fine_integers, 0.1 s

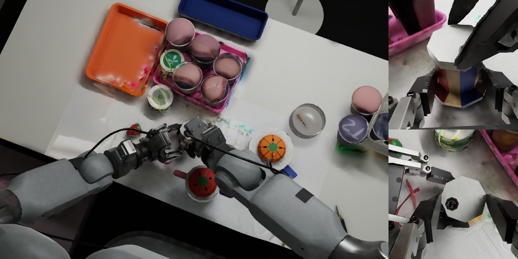R 372 142 67, 31 46 -83, 83 -56 0, 52. L 369 147 19, 65 -55 -53, -65 -76 0, 47. Camera 141 41 1317, 19 7 -98, 36 -93 0
37211,14150,6702,-24449,-12989,-7471,5156,36946,14742,1928,23328,-8529,13002,4676

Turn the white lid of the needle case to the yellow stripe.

37295,14106,6702,-23321,-14430,-7125,1032,36855,14668,1927,22873,-9180,12747,210
